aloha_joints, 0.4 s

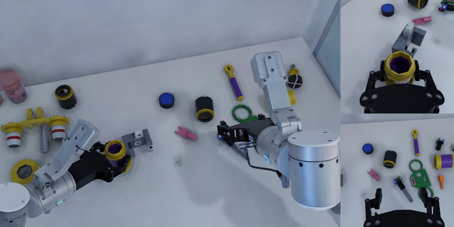R joints 31 36 -26 -115 102 54 -77, 519 -218 161, 71 -1 -71, -1 -100 0, 70. L joints -47 38 63 -81 -48 20 -18, 561 42 55, 52 -69 -49, -79 -61 1, 46. Camera 205 -3 744, 53 -12 -84, -21 -98 0
[-0.822, 0.662, 1.095, -1.408, -0.832, 0.346, -0.310, 0.66, 0.533, 0.620, -0.461, -2.000, 1.777, 0.948, -1.345, 1.00]

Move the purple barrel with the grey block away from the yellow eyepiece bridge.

[-0.815, 0.653, 1.103, -1.387, -0.824, 0.332, -0.313, 0.00, 0.533, 0.620, -0.461, -2.000, 1.777, 0.948, -1.345, 1.00]
